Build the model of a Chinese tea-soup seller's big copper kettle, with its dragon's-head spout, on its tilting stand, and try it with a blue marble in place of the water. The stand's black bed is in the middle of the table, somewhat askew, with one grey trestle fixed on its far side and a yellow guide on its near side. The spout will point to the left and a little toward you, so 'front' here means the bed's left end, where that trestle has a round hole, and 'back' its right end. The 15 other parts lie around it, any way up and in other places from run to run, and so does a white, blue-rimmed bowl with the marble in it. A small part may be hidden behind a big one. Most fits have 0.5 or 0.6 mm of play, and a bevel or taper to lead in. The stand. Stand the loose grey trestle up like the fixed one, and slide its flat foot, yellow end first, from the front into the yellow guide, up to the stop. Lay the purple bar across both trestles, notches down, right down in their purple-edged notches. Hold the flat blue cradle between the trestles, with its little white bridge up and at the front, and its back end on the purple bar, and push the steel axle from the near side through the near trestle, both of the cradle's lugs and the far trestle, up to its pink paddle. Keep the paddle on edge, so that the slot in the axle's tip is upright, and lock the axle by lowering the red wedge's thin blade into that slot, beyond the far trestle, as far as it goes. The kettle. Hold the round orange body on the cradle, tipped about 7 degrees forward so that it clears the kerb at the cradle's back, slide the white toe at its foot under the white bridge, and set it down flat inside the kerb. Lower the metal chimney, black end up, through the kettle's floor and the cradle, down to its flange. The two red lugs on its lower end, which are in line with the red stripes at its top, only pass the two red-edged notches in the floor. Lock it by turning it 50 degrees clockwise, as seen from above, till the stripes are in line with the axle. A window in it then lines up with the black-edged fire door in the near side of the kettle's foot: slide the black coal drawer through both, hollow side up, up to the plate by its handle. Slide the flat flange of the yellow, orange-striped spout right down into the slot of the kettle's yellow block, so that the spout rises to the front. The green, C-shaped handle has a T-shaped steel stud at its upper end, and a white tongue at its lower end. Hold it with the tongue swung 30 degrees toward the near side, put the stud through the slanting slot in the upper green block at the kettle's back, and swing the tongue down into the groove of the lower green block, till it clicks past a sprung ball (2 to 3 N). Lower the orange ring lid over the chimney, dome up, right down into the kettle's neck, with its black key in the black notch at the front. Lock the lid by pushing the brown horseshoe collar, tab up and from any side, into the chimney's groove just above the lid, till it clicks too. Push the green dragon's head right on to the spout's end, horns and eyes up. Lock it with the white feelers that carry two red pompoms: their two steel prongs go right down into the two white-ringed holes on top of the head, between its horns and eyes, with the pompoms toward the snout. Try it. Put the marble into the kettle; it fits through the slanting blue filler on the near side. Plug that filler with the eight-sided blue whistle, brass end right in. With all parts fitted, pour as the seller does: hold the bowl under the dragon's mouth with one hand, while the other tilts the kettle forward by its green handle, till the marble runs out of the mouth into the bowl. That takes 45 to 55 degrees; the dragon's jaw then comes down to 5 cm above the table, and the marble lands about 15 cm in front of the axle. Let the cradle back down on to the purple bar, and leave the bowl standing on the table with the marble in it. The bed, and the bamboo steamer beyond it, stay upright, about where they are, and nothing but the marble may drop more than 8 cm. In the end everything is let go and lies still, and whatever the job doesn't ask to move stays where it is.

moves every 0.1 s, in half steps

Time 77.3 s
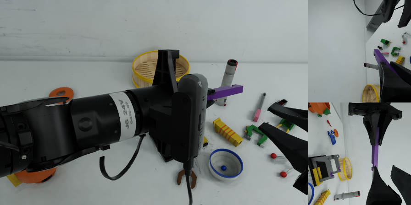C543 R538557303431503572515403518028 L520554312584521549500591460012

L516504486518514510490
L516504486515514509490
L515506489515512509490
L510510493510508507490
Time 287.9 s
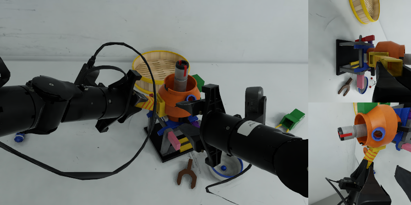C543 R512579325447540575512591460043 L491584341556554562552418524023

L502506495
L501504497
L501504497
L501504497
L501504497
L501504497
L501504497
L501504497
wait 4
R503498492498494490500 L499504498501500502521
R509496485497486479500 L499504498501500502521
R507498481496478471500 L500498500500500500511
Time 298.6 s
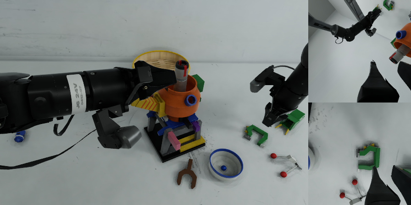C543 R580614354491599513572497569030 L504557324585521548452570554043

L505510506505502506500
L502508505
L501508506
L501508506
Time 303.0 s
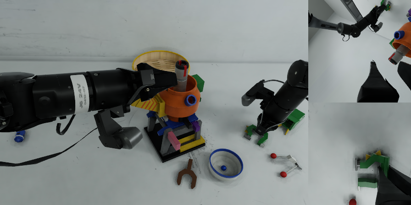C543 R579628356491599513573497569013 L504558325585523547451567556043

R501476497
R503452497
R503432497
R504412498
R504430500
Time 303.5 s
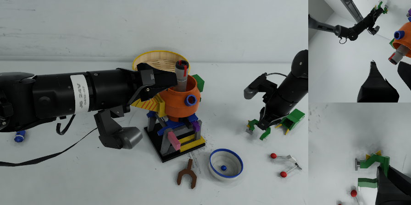C543 R579620356491599512572498570013 L504558325585523548451567556043

R504456498
R505476498
R505482498
R506482499
R506482499
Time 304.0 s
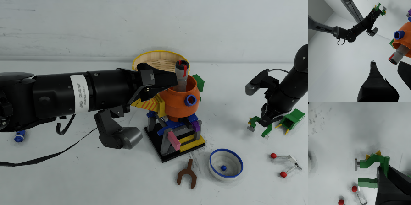C543 R579618356490599512572498569013 L504558325585523548451567556043

R504484500
R504488500
R503494501
hold
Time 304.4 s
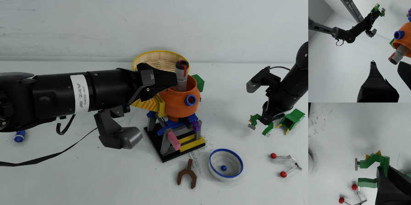C543 R579616356491599513572498569014 L504558325585523548451567556043

hold
hold
hold
R477482497508502507490 L524506513500500500485
R452462496514500516490 L549512526500502500485
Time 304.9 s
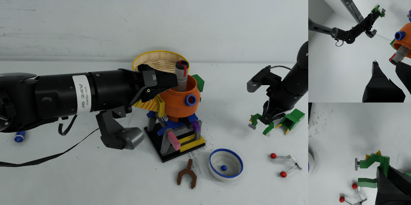C543 R578615355490598514573498569014 L506559326585523547451567556033

R440452494518500520490 L562514535500500500493
R428448497522500523490 L544508528
R427448494523500522490 L519502518
R431450494521502521490 L507496510
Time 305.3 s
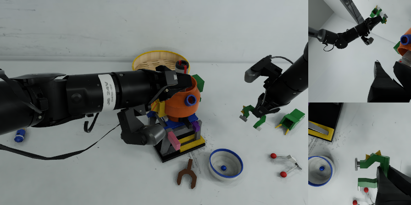C543 R569606354480595523573499568014 L512561329585524547451567555029

R432448491522502523490 L503496507
R433446489522502525490 L503496507
R438448489522502523490 L503496507
R439446486523504522490 L502498505
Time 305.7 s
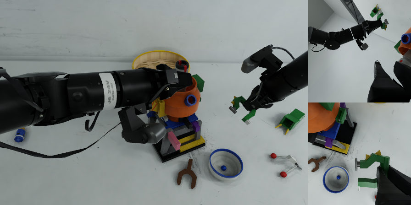C543 R558596351468588535575500567014 L513561329585523547451567556029

R438444484523506522490 L502498504
R445448486521506521490
R446446483522506523490
R446442478522506525490
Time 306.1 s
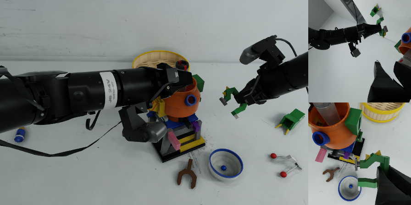C543 R550587348461581544576501565014 L513561330585523547451567556029

R451450480520506524490
R455448479520508524490
R458452480519510522490
R462454480516510521490
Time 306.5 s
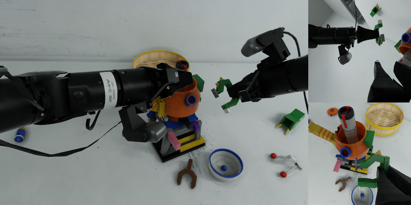C543 R541577343452568555578505562014 L513561330585523547451567556029

R475470489511508515490
R479476492508508514490
R480482494508508512490
R478482495508508512490
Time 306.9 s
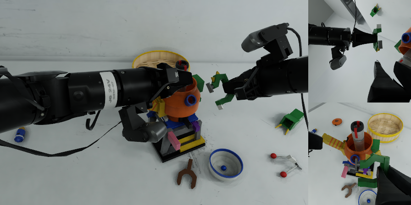C543 R537572341449562559579506561014 L513561330585523547451567556029

R481484498508508512490
R487486500505506511490
R488488499504506509490
R488490499504506509490
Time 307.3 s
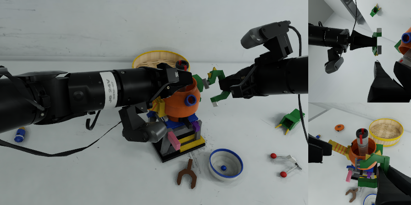C543 R534570340447558562580509560014 L513561330585523547451567556029

R488490499505506506490
R489492501503506507490
R495496502502506505490
R499500503502504504490
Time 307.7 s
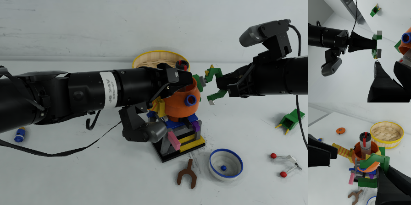C543 R532568339446556564580509559014 L513561330585523547451567556029

R502502504
R502502504
R502502504
R502504504
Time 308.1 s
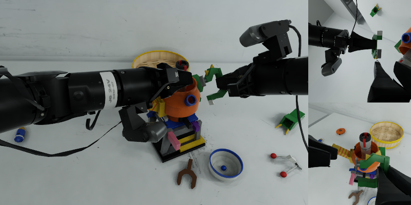C543 R532568339446555564580510559014 L513561330585523547451567556029

R502502504
hold
hold
hold
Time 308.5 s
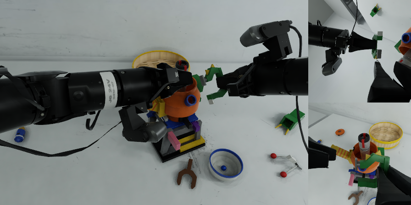C543 R533568339447555565581510558014 L513561330585523547451567556029

hold
L519506509
L533508515
L537510518
L532508518
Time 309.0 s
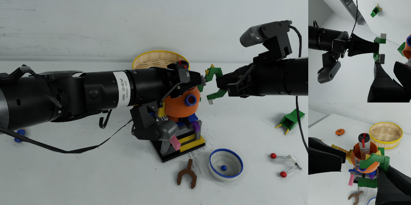C543 R533568339447555565581510558014 L517562331585523547451567556029

L527506516
L522504514
L518502511
L515502509
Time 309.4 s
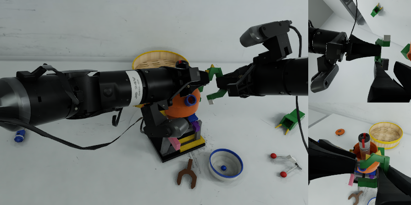C543 R533568339447555565581510558014 L522563334585524547451567555029

L510500507
L510500507502502499500
L512500508
L512500508
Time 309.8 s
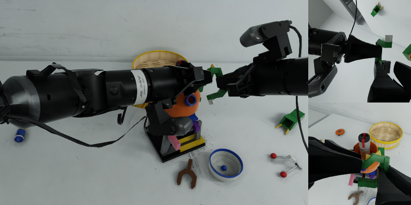C543 R533568339447555565581510558014 L523564335585524547451567555029

L508500503
L504498500
hold
L501496497
L501496497
hold
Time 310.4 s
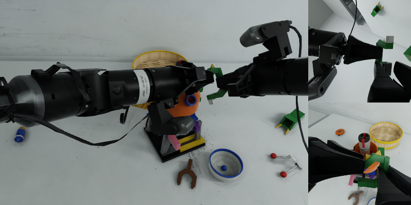C543 R533568339447555565581510558014 L524564336585524547451567556029

hold
L501498497501500497471
L501498497501500497471
L501500497500500500487
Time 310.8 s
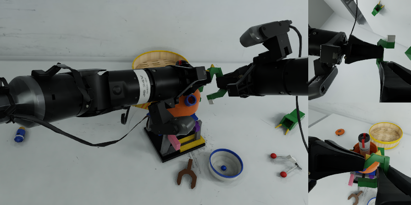C543 R533568339447555565581510558014 L524564336585523547451567556011

L499502498498500501490
L500502500498500501490
L500502500498500501490
hold
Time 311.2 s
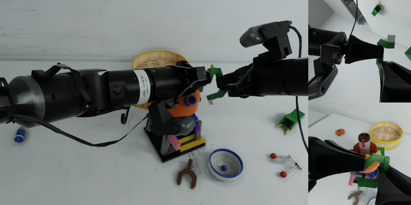C543 R533568339447555565581510558014 L524564336585523547451567556011

hold
hold
hold
R498498501500500500514
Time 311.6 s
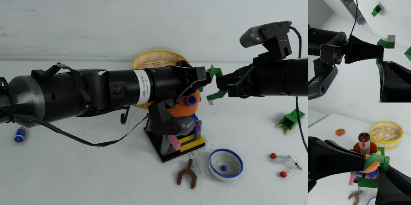C543 R533569339447555565581510558015 L524564336585523547451567556011

R500498500500500500512
R500498500500500500508
hold
hold
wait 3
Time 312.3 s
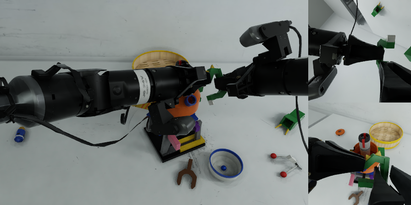C543 R533568339447555565581510558024 L524564336585523547451568555011

R507494492
R517486484
R521478475
R525478469
